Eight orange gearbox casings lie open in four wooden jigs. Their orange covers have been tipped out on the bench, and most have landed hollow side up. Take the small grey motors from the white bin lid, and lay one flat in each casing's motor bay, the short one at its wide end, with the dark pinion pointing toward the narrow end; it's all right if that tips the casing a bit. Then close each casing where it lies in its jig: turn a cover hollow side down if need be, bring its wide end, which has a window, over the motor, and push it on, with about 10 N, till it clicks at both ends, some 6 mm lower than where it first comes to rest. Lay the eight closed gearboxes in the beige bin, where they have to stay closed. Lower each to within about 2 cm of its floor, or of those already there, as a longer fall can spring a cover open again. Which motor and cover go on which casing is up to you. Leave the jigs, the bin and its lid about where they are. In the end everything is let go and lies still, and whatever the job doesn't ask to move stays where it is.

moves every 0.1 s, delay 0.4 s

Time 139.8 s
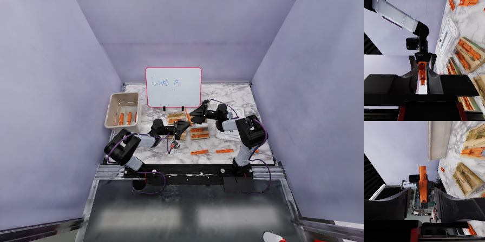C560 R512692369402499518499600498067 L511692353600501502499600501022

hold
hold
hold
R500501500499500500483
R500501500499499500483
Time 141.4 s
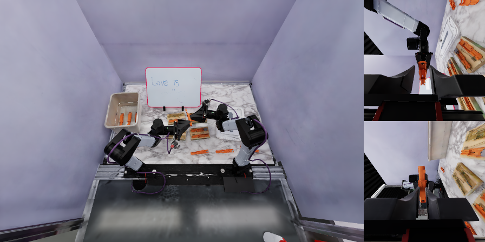C560 R513692369402499518499600499018 L511691353600501502499600502044

R505521502511485487490 L493508492496502501500
R505522502511485487490 L496508494496502501500
R506522502510485487490 L496509495496501501500
R508524500510485487490 L496509496496501501500
R509524498510485487490 L496509496496501501500
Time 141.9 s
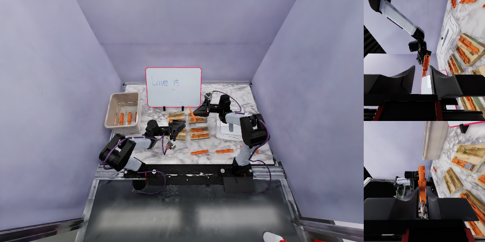C560 R517692376401507509509598519018 L504689352600500503500600504044

R509523495510484487490 L497507497497501501500
R509522494511484487490 L498504498
R510522497514483484490
R511523498516481482490
R514526503523477477490
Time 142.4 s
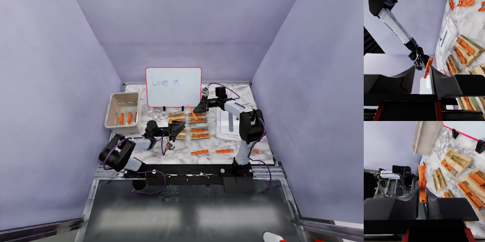C560 R518696382402521497519590540018 L504691351600500502500600501044

R515529503527472473490
R516532503532468469490
R517533504534465466490
R519535505534465465490
R521535508535465464490
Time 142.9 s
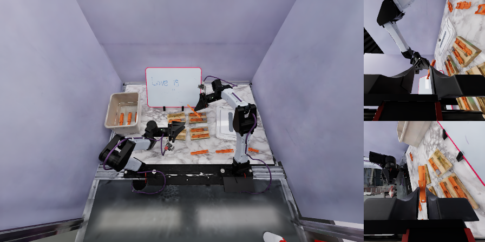C560 R521701390410542489525571566018 L503691350600501501499600500044

R522536508530469468490
R520535509527473471490
R516534506518480479490
R512534503512486485490
R507523502508491491490
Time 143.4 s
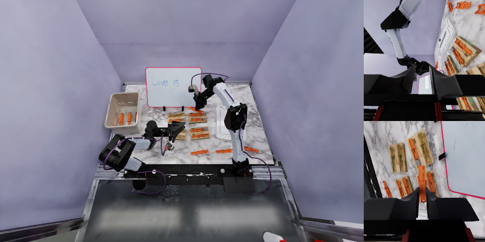C560 R523711397437576489511523597018 L503691350600501501499600500044

R503515501506494496490
R500506499504496498490
R498501496502497499490
R498495495501497499490
R498494493
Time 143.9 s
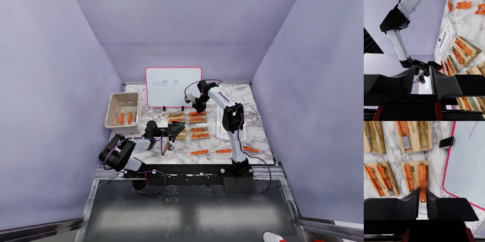C560 R527724399456590493495505600018 L503691350600501501499600500044

R499494491499497499490
R499494491
R499494491
R499494491
R500494492
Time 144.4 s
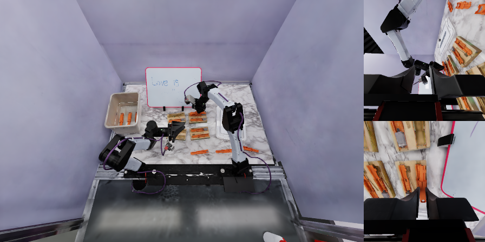C560 R528727400457590496494501600017 L503691350600501501499600500044

R502494494
R502495496
R502496498
hold
hold
R501502501
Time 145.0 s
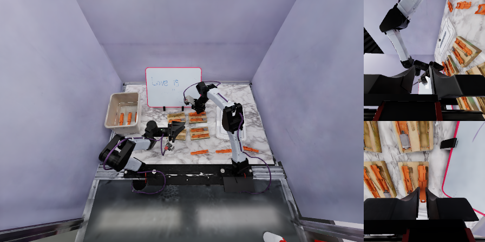C560 R527726399458590495491502600017 L503691350600501501499600500044

R500502501
R500502501
R501502501
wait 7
R500502500
R500503500501500501490
R500504500
R500504501502499501490
R497496506504499502490
R496493508505499503490
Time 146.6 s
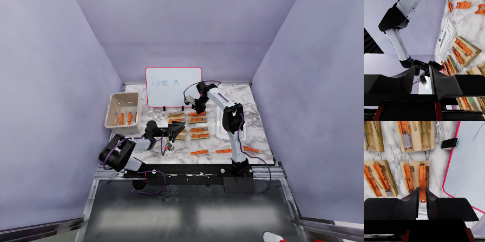C560 R527725398458590494491502600017 L503691350600501501499600500044

R496493508505499503490
R496493508505499503490
R496493507504499503490
R496495506503499502490
R498498503
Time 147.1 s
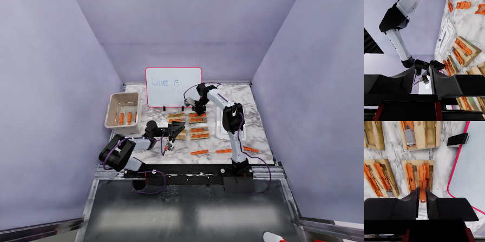C560 R528728396459591492491505599017 L503691350600501501499600500044

hold
hold
hold
hold
R499500500
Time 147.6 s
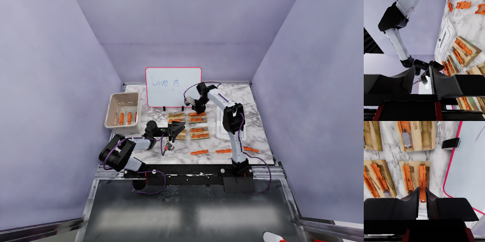C560 R527726398457590495490500599017 L503691350600501501499600500044

R500501500
R500503500
R500505501
R500507500
R500510500
R502514498499500498490
R503518496498500498490
R505523493496500496490
R507525491495500496490
R507526492495500495490
R508530490494500494490
R509530490494501494490
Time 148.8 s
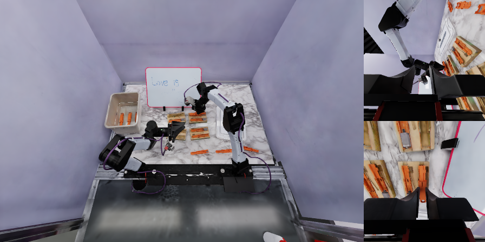C560 R527727398457590496489500599017 L503691350600501501499600500044

R510532489493501494490
R510531489493501494490
R510530489493501494490
R510529489493501494490
R510528489493501494490
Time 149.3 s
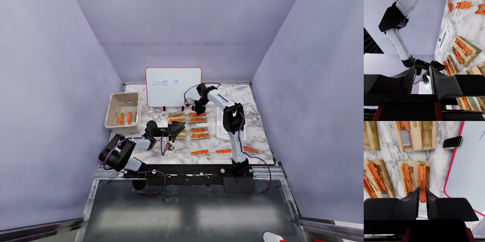C560 R527729398457590495489500599017 L503691350600501502499600500044

R509526490493501494490
R509526490493500494490
R509526490494501494490
R509525490494501494490
R507520493495500495515
